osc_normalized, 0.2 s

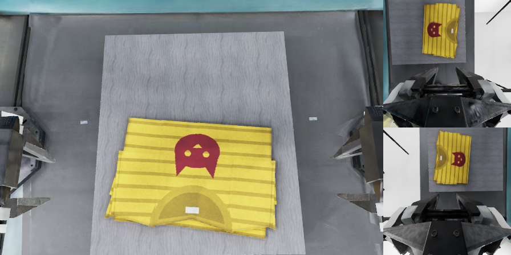R -99 -213 295, 0 49 -87, 100 0 0, 50. L -106 218 290, 1 -48 -88, -100 0 -1, 51. Camera -176 -11 790, 29 3 -96, 1 -100 -2

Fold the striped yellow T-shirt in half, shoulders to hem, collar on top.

[-0.004, 0.000, 0.000, 0.000, 0.000, 0.000, -0.49, 0.002, -0.003, 0.002, 0.000, 0.000, 0.000, -0.51]
